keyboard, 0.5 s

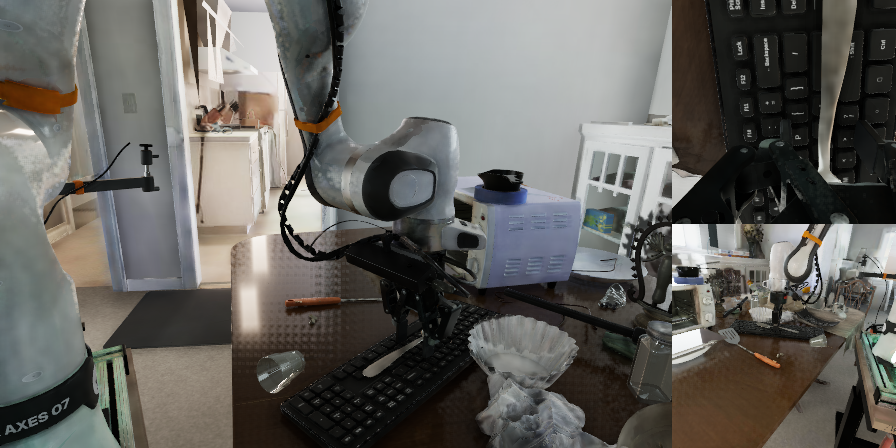R 129 363 567, 0 100 0, -64 0 77, 51. Camera 394, 0 28 96, 100 -1 0

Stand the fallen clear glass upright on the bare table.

> a91 r58 s18 i6 q6 j3 z11
